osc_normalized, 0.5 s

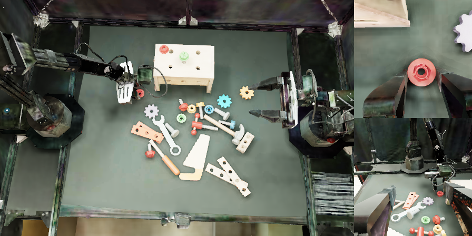R -7 -172 297, -2 100 2, 100 2 3, 60. L 122 177 13, 2 -41 -91, -100 -4 0, 33. Camera -320 25 1050, 32 1 -95, 4 -100 1

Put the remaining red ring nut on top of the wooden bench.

[0.000, 0.000, 0.000, 0.000, 0.000, 0.000, -1.00, 0.032, 0.012, 0.329, 0.006, 0.004, -0.030, 1.00]
